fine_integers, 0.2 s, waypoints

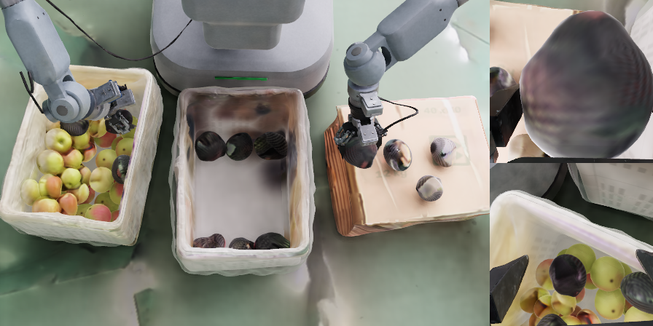R 209 -309 334, -34 31 -89, 90 38 -21, 96. L 337 320 367, 43 11 -90, 21 -98 -2, 90. Camera 933 -4 1924, -34 1 -94, -2 100 2
20858,-30904,33390,-15227,-21957,-881,9579,33695,32041,36702,-29782,-3133,-6857,8972

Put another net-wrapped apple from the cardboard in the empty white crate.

20043,-33573,30972,-15033,-22231,-602,9548,35161,28399,36689,-30042,-1745,-7197,4848
